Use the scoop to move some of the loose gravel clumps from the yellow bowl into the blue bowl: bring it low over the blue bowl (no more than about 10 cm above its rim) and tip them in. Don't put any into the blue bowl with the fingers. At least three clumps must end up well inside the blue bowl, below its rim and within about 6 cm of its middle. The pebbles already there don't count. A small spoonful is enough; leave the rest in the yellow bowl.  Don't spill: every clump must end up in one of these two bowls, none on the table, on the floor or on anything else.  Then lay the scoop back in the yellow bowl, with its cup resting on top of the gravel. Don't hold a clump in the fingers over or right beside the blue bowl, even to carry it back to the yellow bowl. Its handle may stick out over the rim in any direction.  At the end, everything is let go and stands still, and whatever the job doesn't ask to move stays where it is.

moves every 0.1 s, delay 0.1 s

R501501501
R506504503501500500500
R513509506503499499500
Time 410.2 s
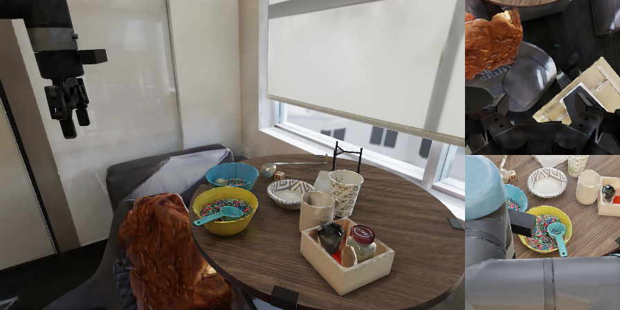C522 R417538388500600501519501402085

R521515509504498498500
R530522512506498497500
R538529514508497496500
R546536515510496495500
R553541515511496494500
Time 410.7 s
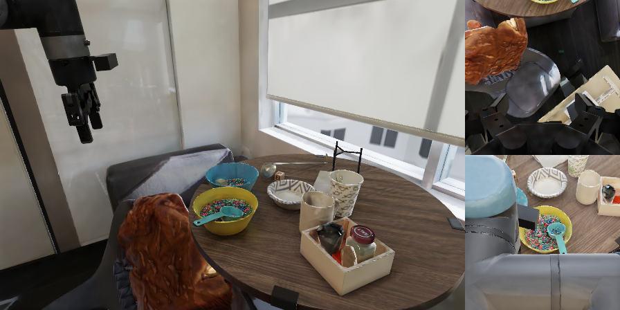C522 R425543391503600507522506403085

R558545514512495493500
R562549512513494491500
R564551509513493490500
R565552505513493488500
R564553500513492486500
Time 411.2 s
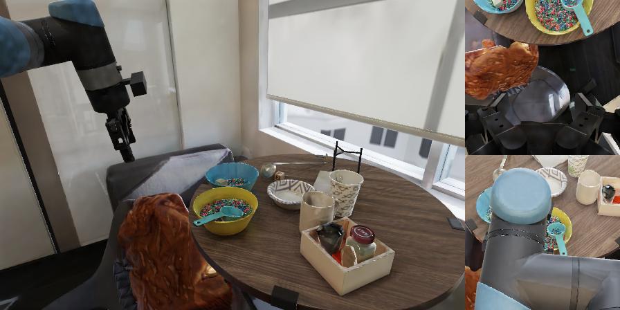C522 R444556395512597520529516406085

R562552495513492484500
R558551491512492483500
R553548487511491481500
R548545483510491480500
R542541480509491479500
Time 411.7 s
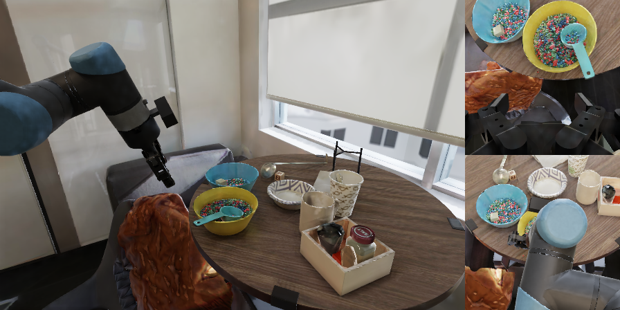C522 R462571394527590534540522411085

R535536477508491479500
R529532475506491478500
R522527474505492478500
R517523475503492479500
R511518476502493479500
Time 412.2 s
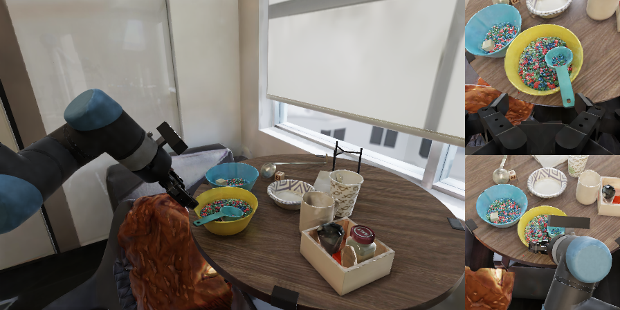C522 R473581386544578544554516417085

R507514477501493480500
R503510479501494482500
R500508481500495483500
R498505484500496486500
R497504486499496488500
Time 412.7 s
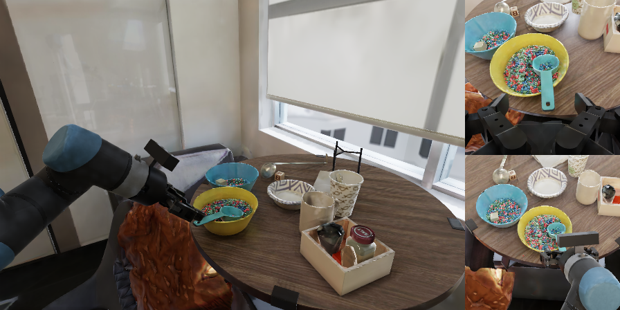C522 R475583380556568548561505421085

R496503489499497490500
R496502492499498493500
R497502495499499496500
R497502497
R498502499
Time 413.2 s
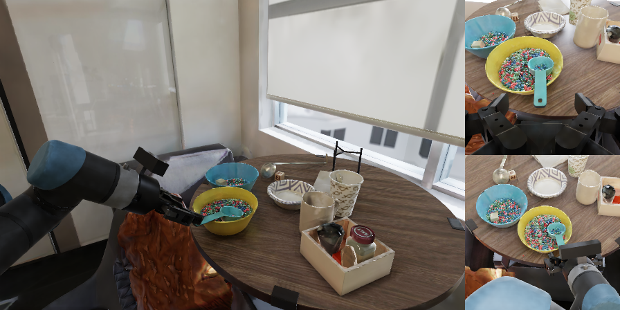C522 R475583378560564548563500422085

R498502499
R498502500
R498502500
hold
hold
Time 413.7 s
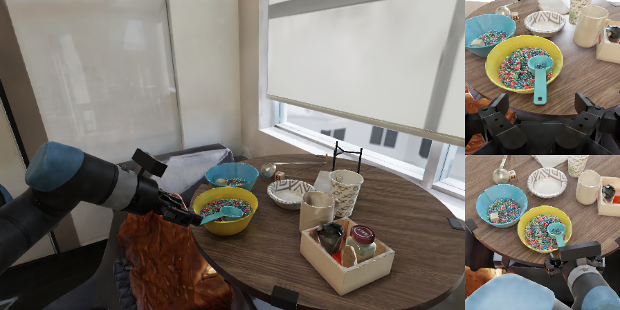C522 R474584377559565548563500422085

hold
hold
hold
R503504502500500500468
R504508504500500500468
R506511505500500500468
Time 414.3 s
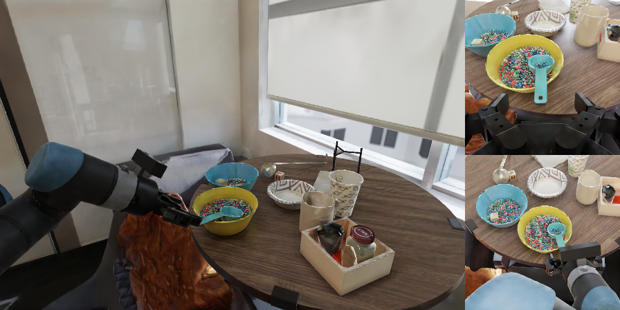C522 R474585378559565548563500422085

R507512506
R507513506500500500482
R507512506
R506512505
R506510505
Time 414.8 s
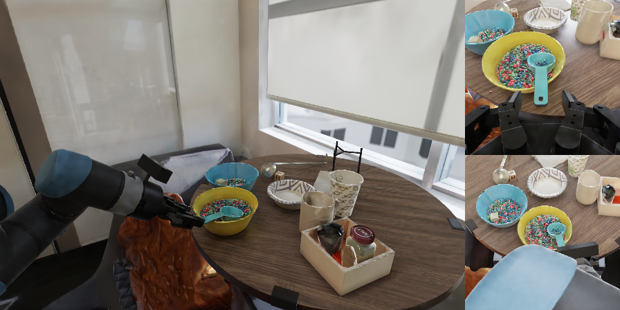C522 R476589379559565548563500422053

R505509504
R505508504
R504507504
R504506503
R504506503
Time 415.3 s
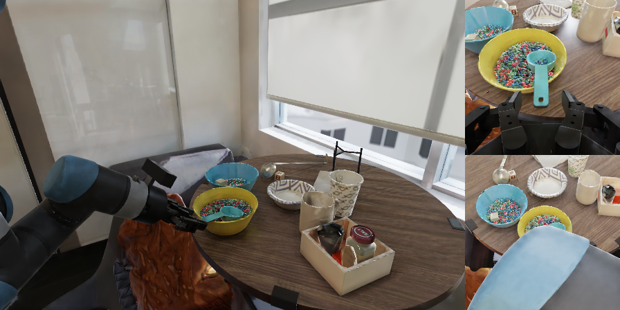C522 R477592380559565548563501422053

R504505503
R503505503
R503504503
R503504502
R503504502
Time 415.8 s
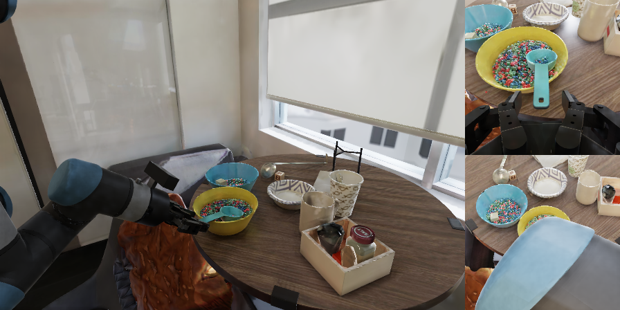C522 R477593381559565548563501422053

R503503502
R503503502
R503503502
R502503502
R502503502
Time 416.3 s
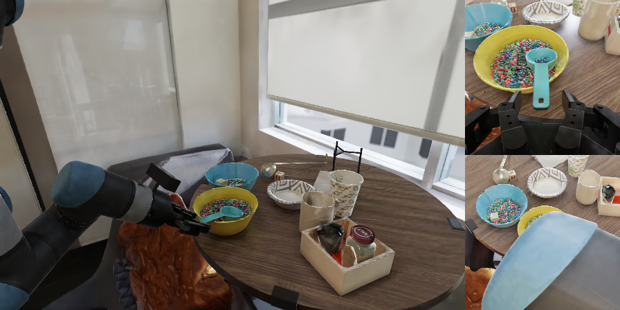C522 R478594381559565548563500422053

R502503502
R502503502
R503503502
R503502502
R502501502499500500460
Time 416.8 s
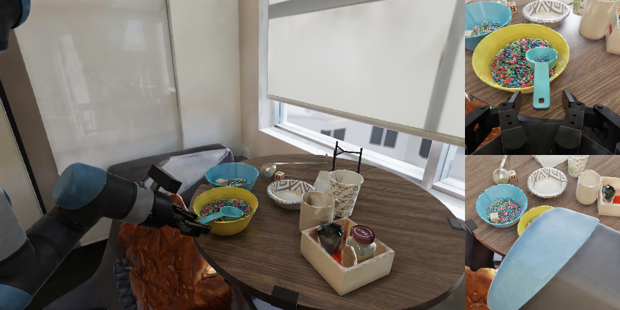C522 R478595382559565548563500422053

R502501501499500500460
R501500501500500500460
hold
R501500501500500500461
R500500500500500500476
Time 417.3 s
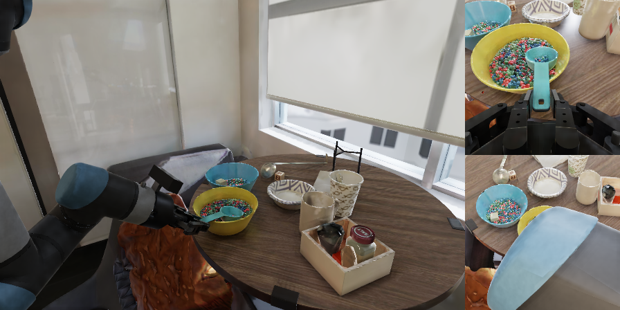C522 R479596382559565548563500422020

R500500500500500500480
R500500500500500500480
R500500500500500500480
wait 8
R501495498498497502490
R503489497496495504490
R504484496494492506490
R506481495493491507490
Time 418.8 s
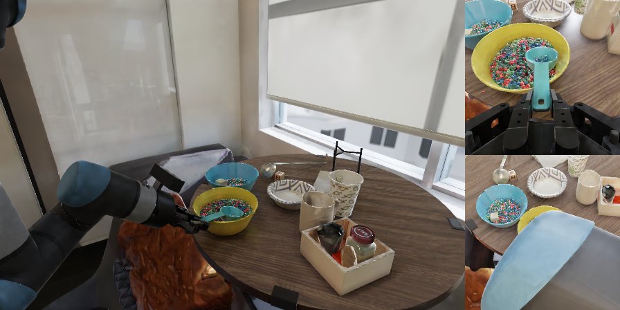C522 R479595382556567548565500424020

R507479494491488508490
R509478493490486510490
R509481493490487509490
R510481494488485510490
R511481494487484510490
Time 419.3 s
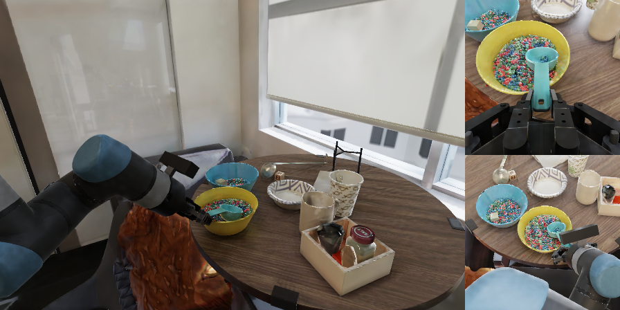C522 R482589380543577547574500433020

R510484495489486508490
R511483496487485508490
R512483497486484509490
R510485498488486507490
R511484499486485508490
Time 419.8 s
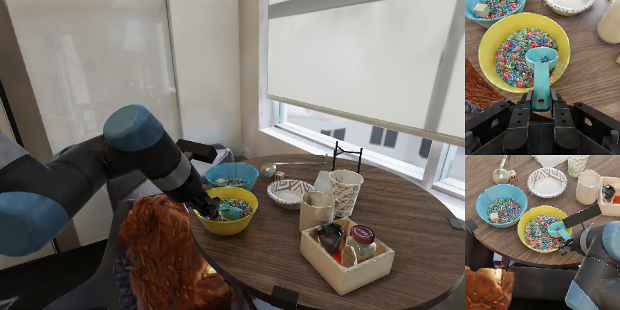C522 R485585379528586542584500445020

R512483499485483508490
R510486500488486506490
R511486501486485506490
R512486502484483507490
R513486504482481507490
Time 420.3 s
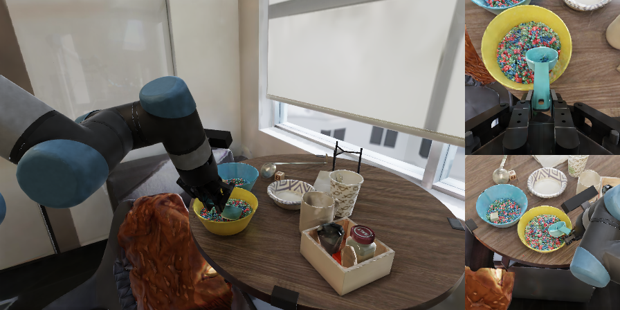C522 R488581379515593533591499459020

R514485505480480507490
R515486507479479506490
R514486509478478506490
R514488510478478505490
R512489511478479504490
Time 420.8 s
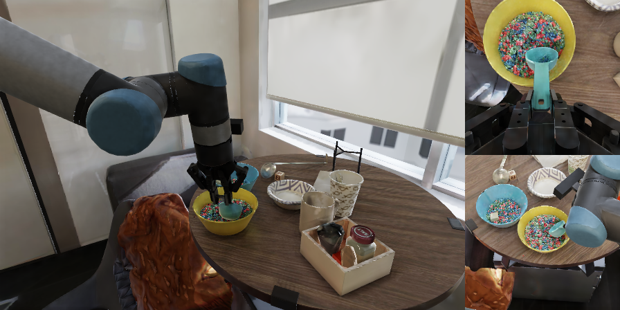C522 R493577381503599512598499482020

R510491509482483503490
R508493510483484502490
R507494510484485501490
R506495510485486501490
R506496510486487500490
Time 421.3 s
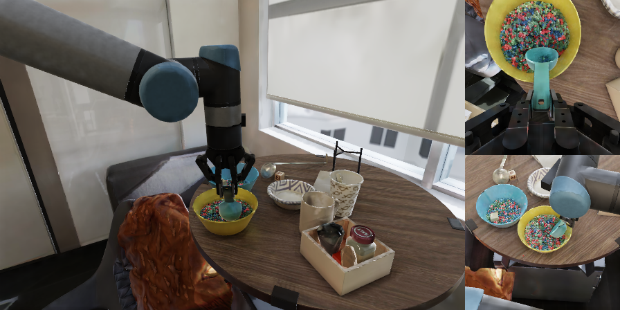C522 R495575384500600495600500497020

R505496510486487500490
R504497509487488500490
R504497509488489500490
R503498508489490499490
R502498508490491499490
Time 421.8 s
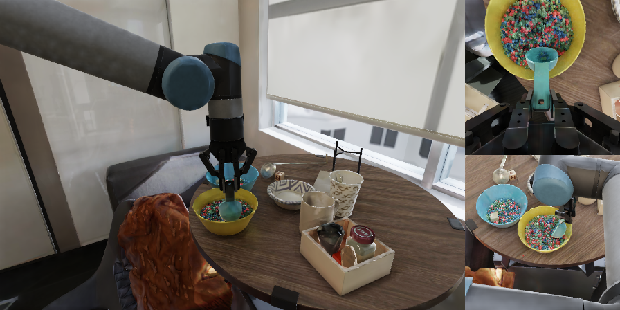C522 R497574387502598481599500511020

R502499507491491499490
R502499506492492499490
R501499506493493499490
R501499505493493499490
R501499504494495499490
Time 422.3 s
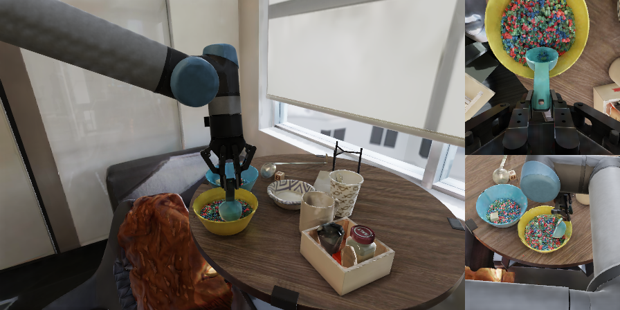C522 R497573388505596474598500518020

R501499504495495499490
R501500504495495499490
R500500504495495499490
R500500504495495499490
R500500504495496499490
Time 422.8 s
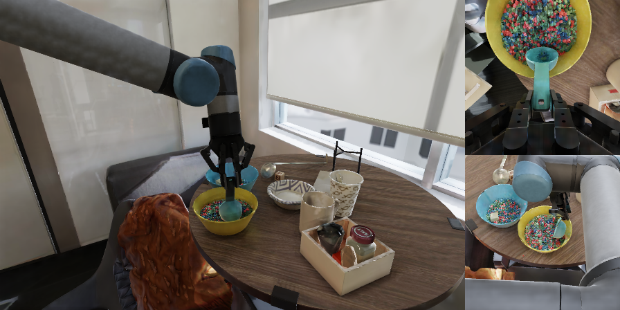C522 R497573390507595469597500523020

R501500504495496499490
R501500504496496499490
R501500504496496499490
R500500504496495499490
R500500504495495499490
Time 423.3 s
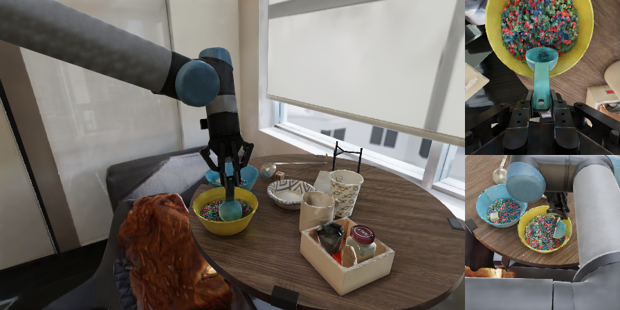C522 R497573391509593465596501527020

R501500503496496499490
R501500502497497499490
hold
hold
hold
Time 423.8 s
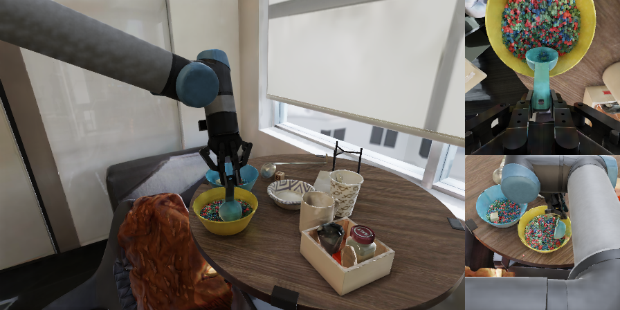C522 R497573391511592462595501530020

hold
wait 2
R499504504498501500490
R497508508495501499490
R495508513495501499490
R494507516496500499490
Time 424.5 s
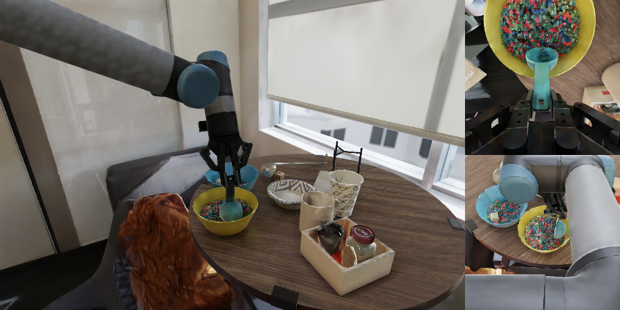C522 R497574393512591460595501530020

R493504518
R492502519
R491502520
R491502521
R491502521
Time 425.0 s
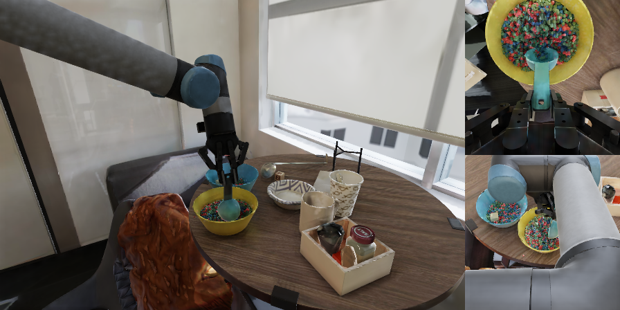C522 R495575398513590458595501531020

R491501521
R491501521
R490501521
R490502521
R490502521
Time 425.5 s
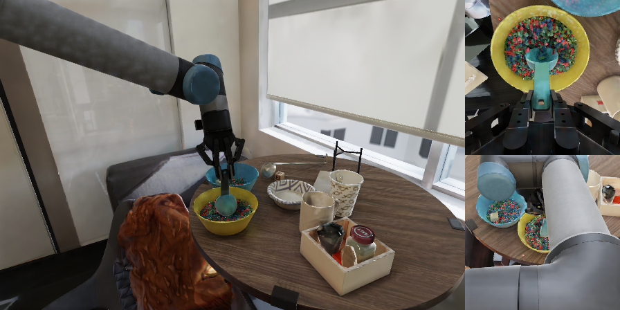C522 R493575405513590458595501531020

R491502520
R492502519
R493502517
R493502515
R494502511502501501490
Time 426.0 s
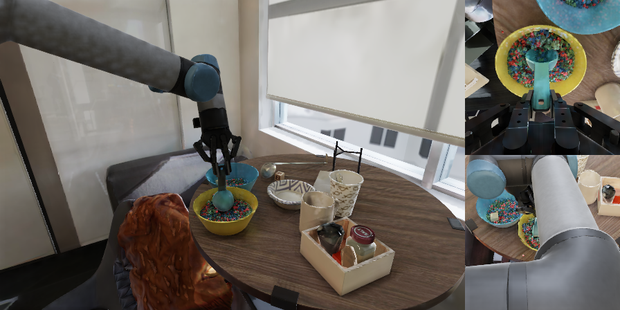C522 R491575410513590458595501531020

R496502507504501502490
R498502499510501504490
R501503492515500506490
R502502490515500506490
R503503486517500506490
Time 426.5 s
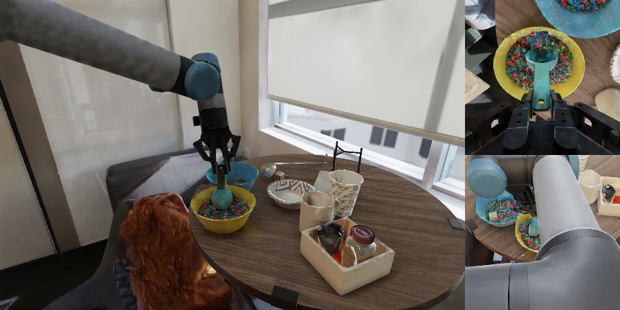C522 R491576410510593465595501531020

R503504484519500507490
R503505483519500507490
R503506482521500507490
R504507481522500508490
R503507482521500507490
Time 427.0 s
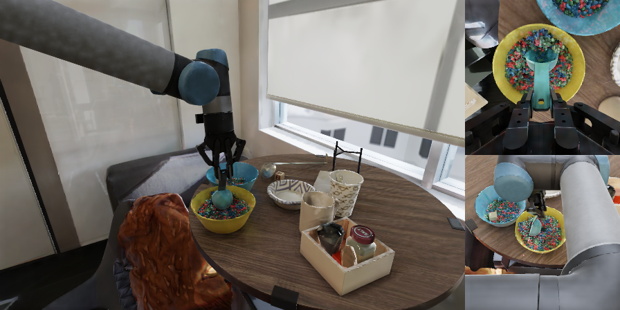C522 R493577405503599486595501531020

R503509482522500508490
R503510482523501508490
R503509483521501507490
R503510483522501508490
R503510484522500508490
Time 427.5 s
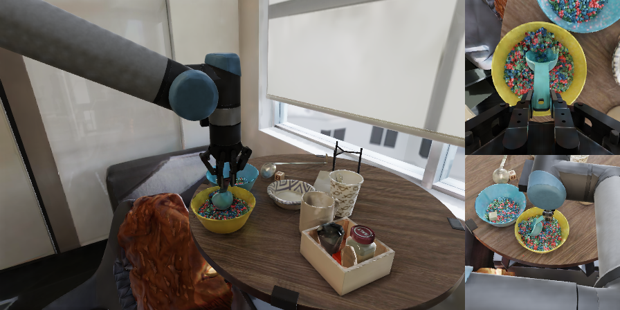C522 R494580401496600506595501531020

R502509485520500507490
R502509486520500507490
R502509487520500506490
R502508487519501506490
R502507489516501505490
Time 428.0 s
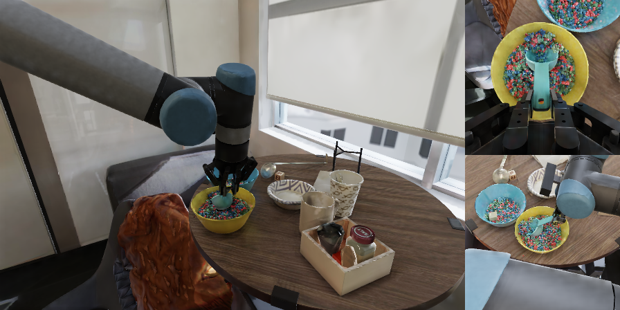C522 R496583396489595529595501532020

R502507490515501505490
R502506490515501505490
R501506490514500506490
R501506491513500505490
R501504491513500505490
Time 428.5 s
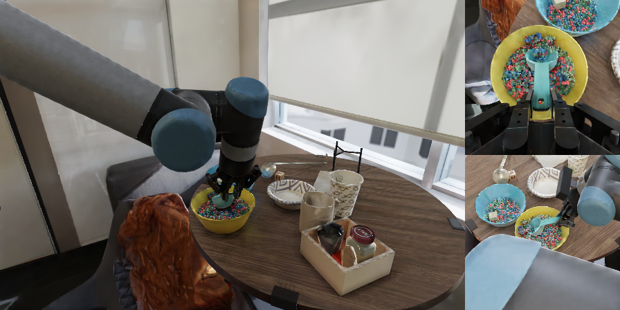C522 R497585394485589543595501532020

R501502492512500505490
R501500492511501505490
R501499493510501504490
R501498493509501504490
R500498495507501503490
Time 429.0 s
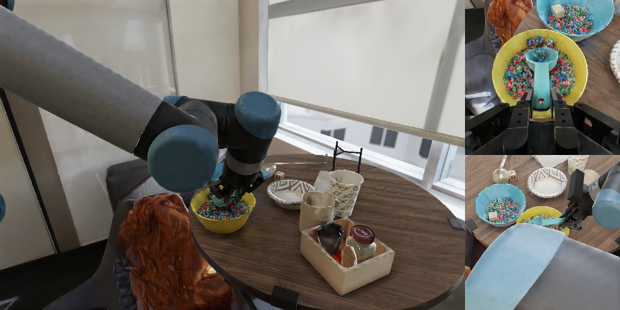C522 R497585392481584551595501532020

R501493494509500504490
R501488493512500504490
R502488493511500504490
R502490494509501503490
R501493496506501502490
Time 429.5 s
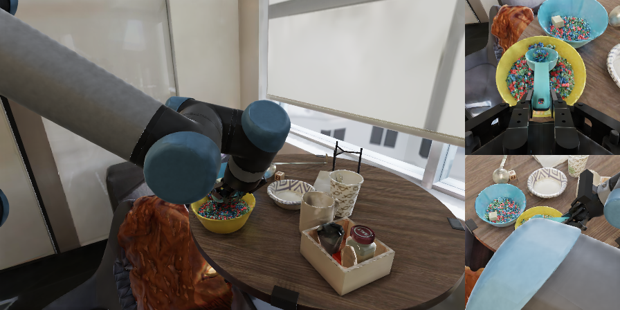C522 R497582390478577560595502533020

R501496497503501501490
R500498498
hold
hold
hold
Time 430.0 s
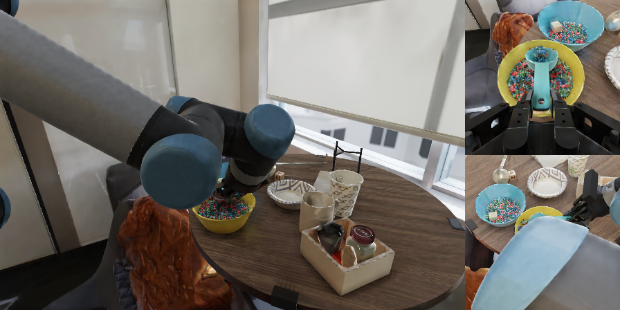C522 R498582390478576561595501532020

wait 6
R501497506
R503495512501501500490
R504493517
R505491520
R505491521
R505493522501502499490
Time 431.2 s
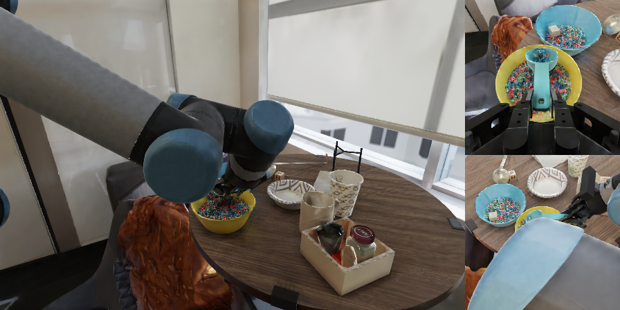C522 R498580393479575562595501531020

R505495523
R504496524501503498490
R504497525501503498490
R504497524501503498490
R502498524499503498490
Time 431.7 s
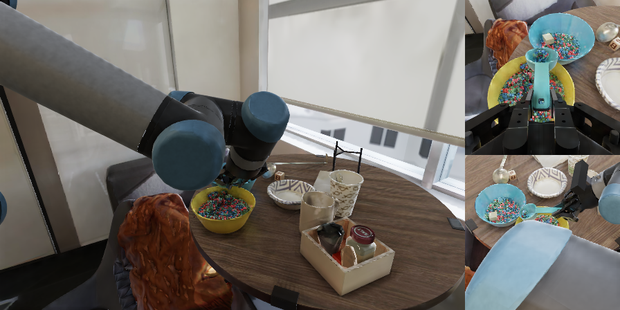C522 R499578400482575563596499528020

R501498524498503497490
R499498525496504497490
R499498525495504496490
R498498524495504496490
R498497523493504494490
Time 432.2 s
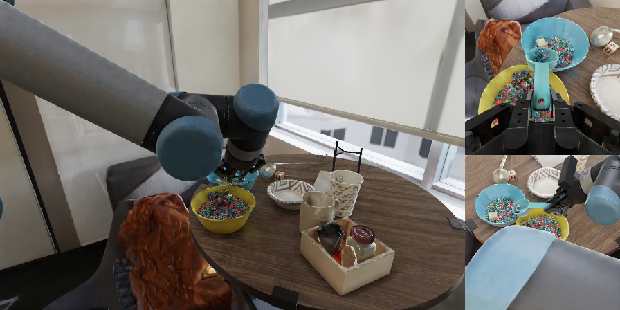C522 R499577407487578561597497525020

R497496523492504493490
R497495523490504492490
R496494523489505492490
R496493523487505491490
R495493522485504490490
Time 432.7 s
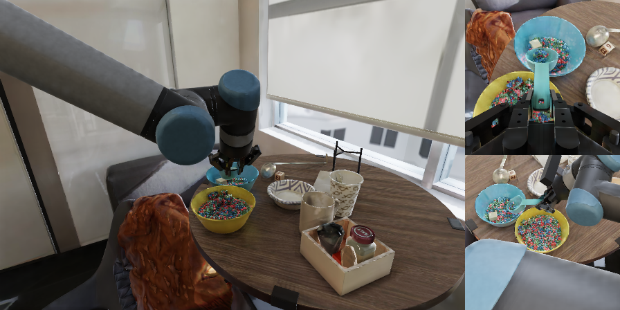C522 R498575414496585553598492520020

R494493522484504489490
R494493522482503489490
R495492522481503488490
R496492520482503489490
R497492521481502488490
